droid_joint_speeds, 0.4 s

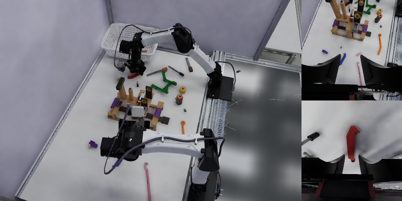R joints 4 138 117 -63 -6 -45, 470 -275 18, 11 13 -99, 76 -65 0, 42. L joints 12 92 94 -88 59 88, 308 239 257, 22 -83 -51, -97 -23 -4, 61. Camera 126 621 1074, 16 -55 -82, -96 -28 -1

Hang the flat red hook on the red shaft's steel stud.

[0.00, 0.00, 0.00, 0.00, 0.00, 0.00, 0.51, 0.00, 0.00, 0.00, 0.00, 0.00, 0.00, 0.28]
